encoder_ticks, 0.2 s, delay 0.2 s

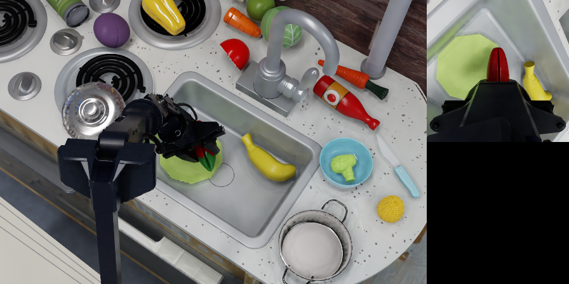R joints 31 30 24 -42 35 17, 319 115 53, 33 -28 -90, 68 -60 43, 30. Camera -22 -142 953, 36 25 -90, 57 -82 0
2399,2391,2319,1574,2452,2238,30

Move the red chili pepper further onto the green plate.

2394,2461,2261,1579,2447,2247,0
